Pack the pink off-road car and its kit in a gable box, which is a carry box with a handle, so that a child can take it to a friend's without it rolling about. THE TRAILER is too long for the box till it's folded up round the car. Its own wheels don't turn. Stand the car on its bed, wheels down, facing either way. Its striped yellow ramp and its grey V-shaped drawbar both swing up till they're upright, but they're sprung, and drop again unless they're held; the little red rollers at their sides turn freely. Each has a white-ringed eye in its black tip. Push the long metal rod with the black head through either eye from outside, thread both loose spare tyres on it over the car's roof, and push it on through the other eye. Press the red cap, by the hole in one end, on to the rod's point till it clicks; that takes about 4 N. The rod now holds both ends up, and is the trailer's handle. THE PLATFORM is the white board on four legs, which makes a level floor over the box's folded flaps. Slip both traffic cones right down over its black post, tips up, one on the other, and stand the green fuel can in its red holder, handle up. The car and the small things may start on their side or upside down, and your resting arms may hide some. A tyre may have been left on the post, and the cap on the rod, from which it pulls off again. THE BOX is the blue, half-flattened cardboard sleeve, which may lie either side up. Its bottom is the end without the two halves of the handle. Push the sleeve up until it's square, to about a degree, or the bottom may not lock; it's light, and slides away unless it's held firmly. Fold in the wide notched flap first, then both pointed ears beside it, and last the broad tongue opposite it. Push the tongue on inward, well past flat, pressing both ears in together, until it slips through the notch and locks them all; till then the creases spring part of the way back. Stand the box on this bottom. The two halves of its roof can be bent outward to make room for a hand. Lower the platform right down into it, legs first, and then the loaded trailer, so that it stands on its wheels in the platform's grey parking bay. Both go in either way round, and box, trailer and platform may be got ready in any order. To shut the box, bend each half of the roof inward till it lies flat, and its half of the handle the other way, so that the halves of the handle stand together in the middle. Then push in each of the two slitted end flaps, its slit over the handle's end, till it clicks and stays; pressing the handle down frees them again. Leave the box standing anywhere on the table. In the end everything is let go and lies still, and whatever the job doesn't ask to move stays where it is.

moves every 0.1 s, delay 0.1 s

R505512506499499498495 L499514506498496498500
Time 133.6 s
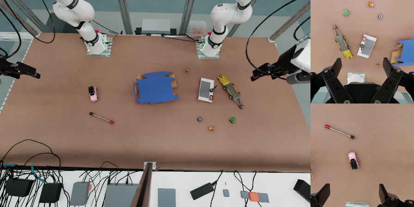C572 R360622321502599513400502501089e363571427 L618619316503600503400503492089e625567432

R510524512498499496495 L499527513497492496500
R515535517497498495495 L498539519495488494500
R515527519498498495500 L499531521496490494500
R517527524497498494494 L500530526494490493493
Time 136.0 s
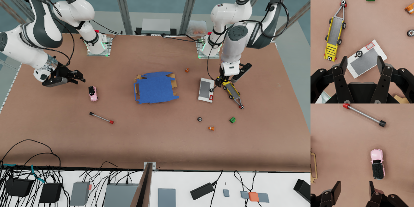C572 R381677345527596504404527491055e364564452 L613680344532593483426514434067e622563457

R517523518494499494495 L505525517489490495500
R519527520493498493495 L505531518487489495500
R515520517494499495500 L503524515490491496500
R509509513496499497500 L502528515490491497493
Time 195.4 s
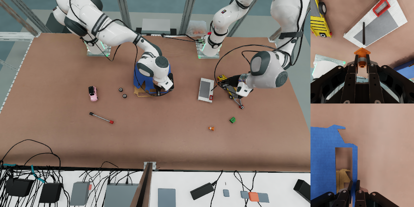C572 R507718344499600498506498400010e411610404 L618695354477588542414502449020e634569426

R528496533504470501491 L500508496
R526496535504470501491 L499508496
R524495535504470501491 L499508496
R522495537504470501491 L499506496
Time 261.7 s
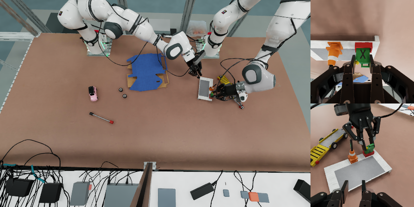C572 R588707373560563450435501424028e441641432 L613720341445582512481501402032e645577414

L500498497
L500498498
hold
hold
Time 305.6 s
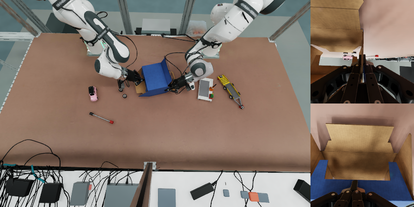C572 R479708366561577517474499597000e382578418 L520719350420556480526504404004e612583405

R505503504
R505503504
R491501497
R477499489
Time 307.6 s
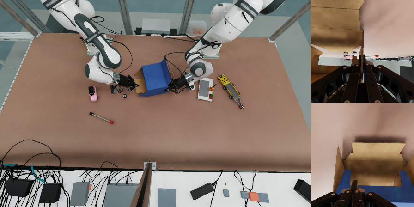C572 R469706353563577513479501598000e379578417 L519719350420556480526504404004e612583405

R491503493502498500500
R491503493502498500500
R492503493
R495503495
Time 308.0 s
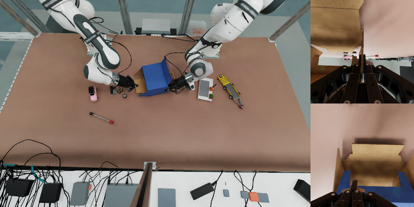C572 R467706352563577514477501597000e378578417 L519719350420556480526504404004e612583405

R499503498
R502501500
R503500501
R502499502
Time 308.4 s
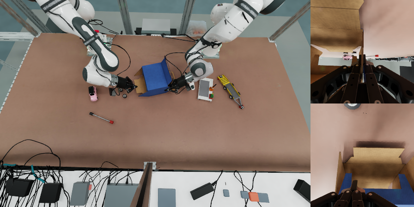C572 R466707351563576515477500597000e378579415 L519719350420556480526504404004e612583405

R502498502
R501499502
R501499502
R501499502
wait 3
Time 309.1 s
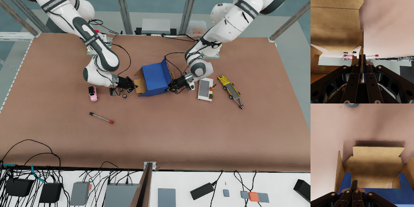C572 R467707351563576516477499597000e378579415 L519719350419556480526504404004e612583405

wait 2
R500503485
R502507471
R504511458
R506517450
R507522447
R509525448
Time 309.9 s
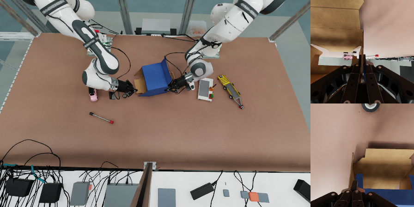C572 R467707341562577513478501597000e378582411 L519719350419556480526504404004e612583405

R514531464
R519537481
R522541497
R522542504
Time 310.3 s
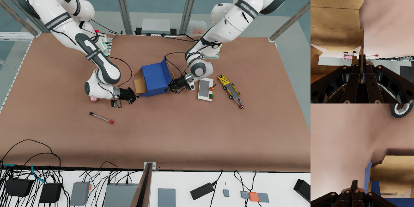C572 R470713332563576515478500598000e380590402 L519719350419556480526504404004e612583405

R514532512
R507522520
R502512527
R499505533
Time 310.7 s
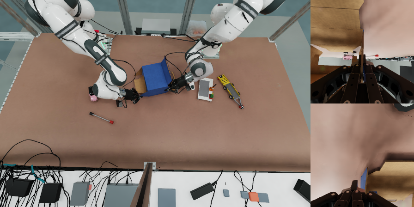C572 R475722337562577516477498597000e383595400 L519719350419556480526504404004e612583405

R501502537
R503499539
R506497535
R509497531
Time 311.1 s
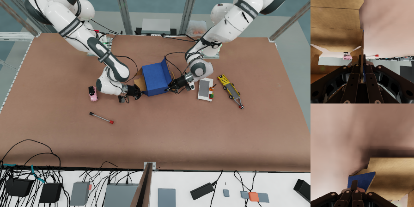C572 R478723346562577516477498597000e384593401 L519719350419556480526504404004e612583405

R505498521
R502499514
R499500509
R497500507
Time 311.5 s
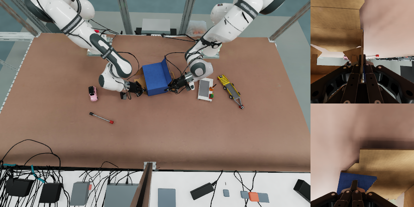C572 R480723351562577516477498597000e385591403 L519719350419556480526503403004e612583405

R488491498
R480481488
R472472479
R474475481
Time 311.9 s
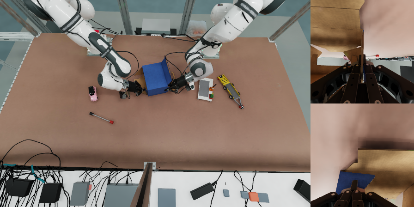C572 R479721350563577514477500597000e384589405 L519719350419556480526503403004e612583405

R473473498
R474473515
R476476523501498502500
R477481534
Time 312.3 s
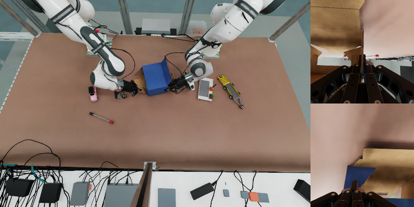C572 R472713348563577513478501597000e381584409 L519719350419556480526503403004e612583405

R478487541
R478492547
R481496538
R480496536
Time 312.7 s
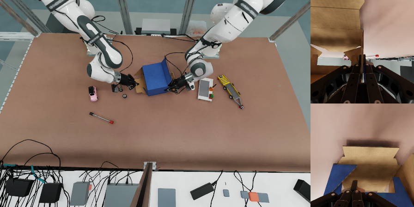C572 R468710360562577514477500597000e379577418 L519719350419556480526503403004e612583405

R481496535
R480496539
R483495531
R483495533
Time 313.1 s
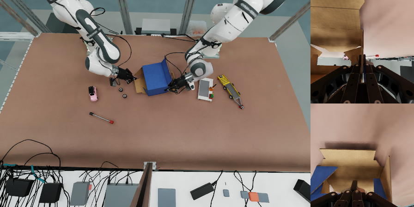C572 R463711372562577515477499597000e378573425 L519719350419556480526503403004e612583405

R484495534
R486496532
R485498534
R486499535
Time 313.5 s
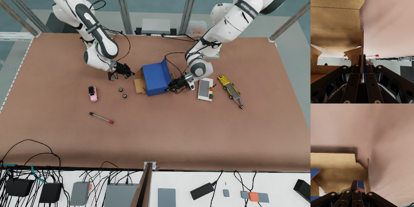C572 R458712383561577515477499597000e378570433 L519719350419556480526503403004e612583405

R487500537
R488500539
R493497527
R498493514
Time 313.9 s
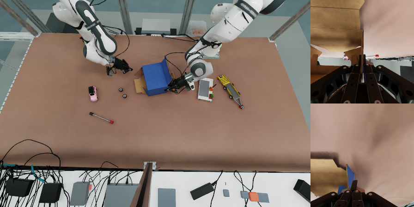C572 R453715395561578515477499597000e378567439 L519719350419556480526503403004e612583405

R508497504
R516502499500499497500
R520510499500499497500
R522516499
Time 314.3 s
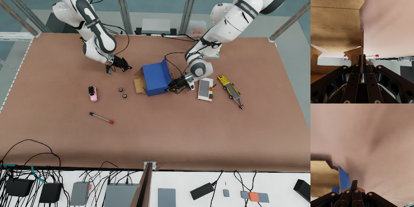C572 R452715398561578514477500597000e378567441 L519719350419556480526503403004e612583405

R524522497
R527524495
R530520483
R532516472
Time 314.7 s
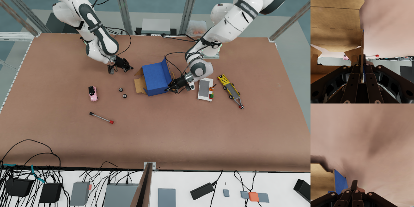C572 R454720400561578514477500597000e380569436 L519719350419556480526504404004e612583405

R533511461
R532508455
R533507456
R536507459
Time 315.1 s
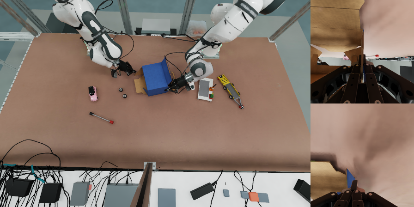C572 R460721392562577514477502597000e381573427 L519719350419556480526504404004e612583405

R538506467
R540506474
R531507482
R522507487
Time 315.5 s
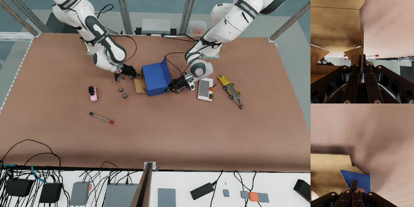C572 R468721385562577514477502597000e383576421 L519719350419556480526504404004e612583405

R514507489
R509506489
R495499490 L501499500500500501496
R482492492 L502499501500500503496
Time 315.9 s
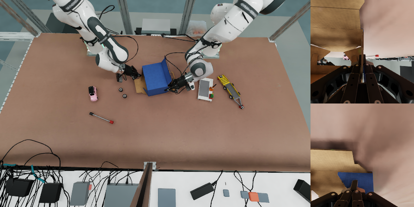C572 R470722384562577514477501597000e384577420 L519719350419556480526504404004e612583405

R477488495 L502498501499500504496
R474481487502500498500 L503498501499500506496
R471475479502499496500 L504499502499500507496
R474474476502500496500 L505500504498501506496
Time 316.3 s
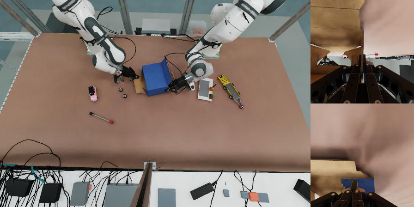C572 R465721380562577514477501597000e382576420 L519718349418554480527504404004e612583405

R474474472503500495500 L506501505498501506496
R475476474503500496500 L505502506497501506496
R478478475503499496500 L505502506497502506496
R486482482503499497500 L504503505497502505496
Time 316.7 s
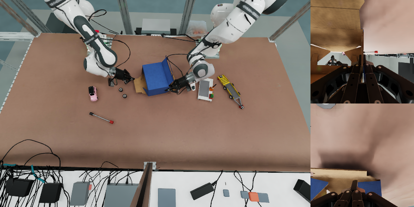C572 R457716372565575513478501598000e378574422 L520717349416550479527506404004e614583404

R490483484502499497500 L503504505497501504496
R492485486502499497500 L502504505497502502496
R492485486502499498500 L501505505497502502496
R492485486503499498500 L501504505497502502496
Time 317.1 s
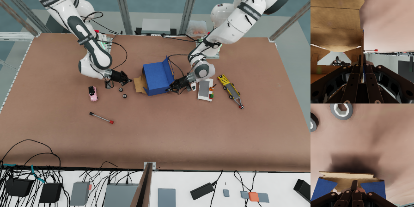C572 R454713367567573514478502598000e375574423 L521717349415548479527506404004e614584404

R493486487503499498500 L502505504
R493486489502499498500 L502504502
R493487490502499498500 L501503500
R493488491502499498500
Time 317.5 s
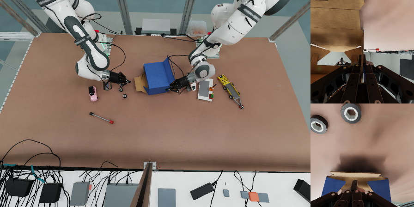C572 R452711363567573514479501598000e374574422 L521718350414546480525504403004e615584403

R493488491502499498500
R494489493
R496490496
R497491498
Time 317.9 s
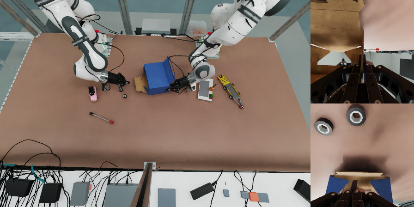C572 R451710361568572513479502598000e374574422 L521718350413546480525504403004e615585403

R498491499
R498491499
R498492499
R498493498
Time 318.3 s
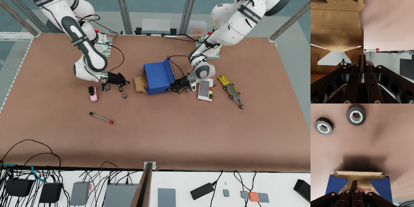C572 R451710361568572514478501598000e374574422 L521718350413546480525504403004e615585403

R498495498
R499497499
hold
hold
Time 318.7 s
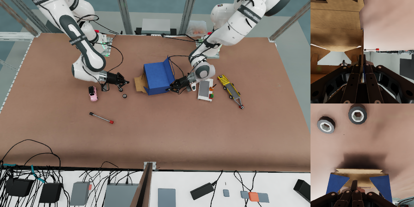C572 R450708361569571515478500598000e373573423 L521718350413546480525504403004e615585403

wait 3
R503514502
R506527504500501500500
R509540505
R512550505500502500500
R513550503
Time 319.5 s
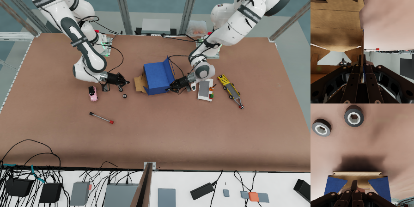C572 R450712362568571517478498598000e373575420 L521718350413546480525504403004e615585403

R513546499498502499500
R512538495497502499500
R510533493497502499500
R509524493497502499500
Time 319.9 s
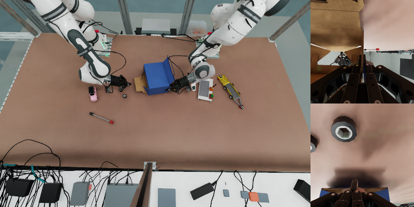C572 R451722364568571517478497598000e374580413 L521718350413546480525504403004e615585403

R508517494497502499500
R515513496497502499500
R521510498497502500500
R527510500497502500500
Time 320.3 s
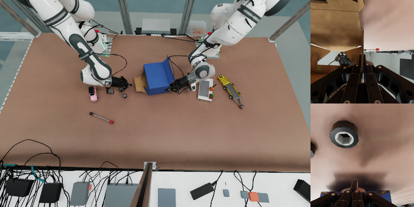C572 R452725364569570517479497598000e375582410 L521718350414546479525504403004e615585403

R530511502497501500500
R524512501497502500500
R516513499498502500500
R512505498498503500500
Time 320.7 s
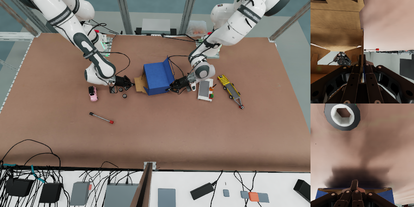C572 R458725365569571517478498597000e377582410 L521718350414546479525504403004e615585403

R512497498498503500500
R516490499498503500500
R519484500498503500500
R522479502499503500500
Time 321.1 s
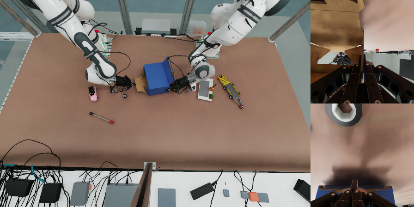C572 R460724365569571517478499597000e377582411 L521718350414546479525504403004e615585403

R524478503
R526479505
R526481506
R527484507
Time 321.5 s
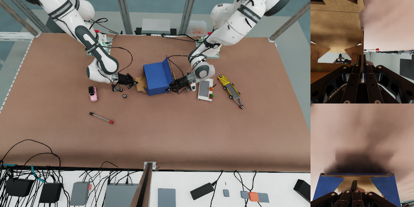C572 R466717365569570516478499598000e379580414 L521718350414546479525504403004e615585403

R529487506498502501500
R531493506498503501500
R533497505498503501500
R534503505499503501500
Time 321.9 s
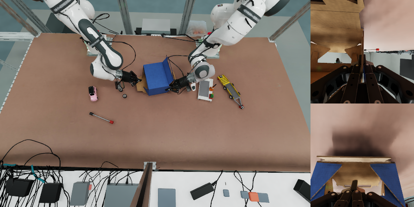C572 R474712368569570517477499597000e381578417 L521718350414546479525504403004e615585403

R535507504499504501500
R535514503499504500500
R534520503500504500500
R531524502500504500500
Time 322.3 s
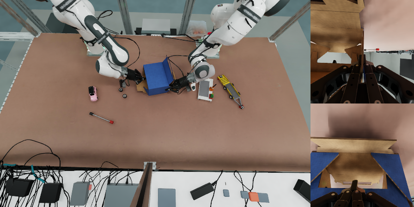C572 R482711370568571516477500597000e384579417 L521718350414546479525504403004e615585403

R529525502501503499500
R524521501501503499500
R518516499500503499500
R513511497499504499500
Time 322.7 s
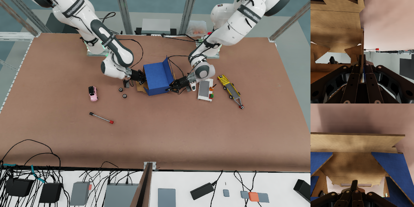C572 R487715371568571517477499597000e387582414 L521718350414546479525504403004e615585403

R510508497499503499500
R509507498499503499500
R509507498499503499500
R500500497
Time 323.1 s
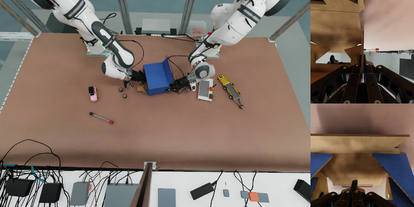C572 R488716371569571516479499598000e387583413 L521718350414546479525504403004e615585403

R489493496
R479485494
R470477492
R460459493499499502500
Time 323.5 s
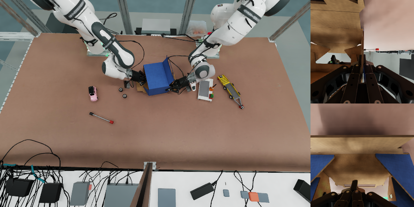C572 R488716369569571514481499598000e387583413 L521718350414546479525504403004e615585403

R452444497499498504500
R446432502499498506500
R455445508500499506500
R453446511501499507500
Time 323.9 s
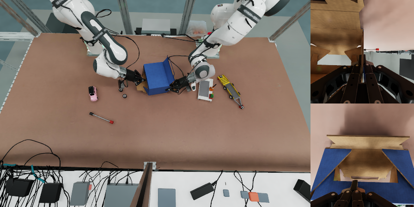C572 R481705364569571512481502598000e383577419 L521718350414546479525504403004e615585403

R450449512502499508500
R445445509502499509500
R453459508502500508500
R463475510502500506500
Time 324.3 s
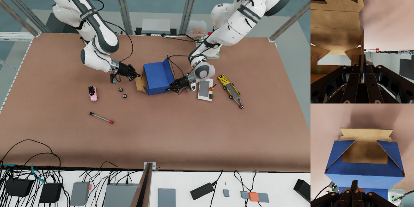C572 R473688363567574512480503598000e378569434 L521718350414546479525504403004e615585403

R472493514502500505500
R478503514503499505500
R480506513504499505500
R481504511503499504500
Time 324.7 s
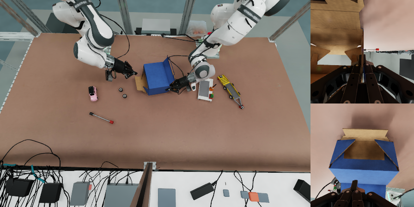C572 R469680363566575510481504598000e376566441 L521718350414546479525504403004e615584403

R484501508503500503500
R488498505
R493497503
R498497502
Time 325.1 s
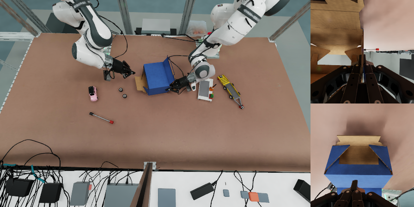C572 R464682365563576513480500598000e375566442 L521718350414546479525504403004e615584403

hold
hold
R502501499
R502501499
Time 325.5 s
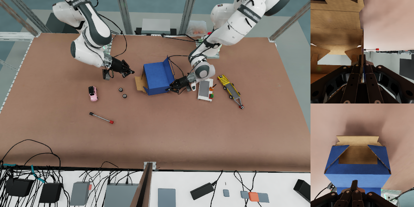C572 R464681365563577513480500598000e375566444 L521718350414546479525504403004e615584403

R502501499
R502501499
R502501499
R502501499
R502501499
R502501499
R498516498
R495530497500500498500
R494534497
R492543493499500496500
R491546490499501495500
R492540489499501495500
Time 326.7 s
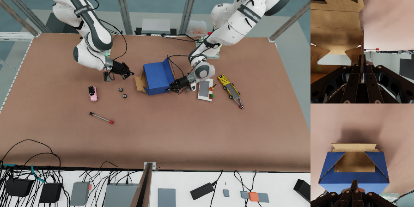C572 R462690367562577515479498598000e376567439 L521718350414546479525504403004e615584403

R491542489498501495500
R492544489498501495500
R494537489498502495500
R494541489498502495500
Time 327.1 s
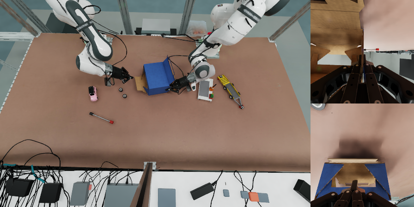C572 R458702366564575517478497597000e376570430 L521718350414546479525504403004e615584403

R493543488498502495500
R495538487498502496500
R496539486498502496500
R497540485497502496500
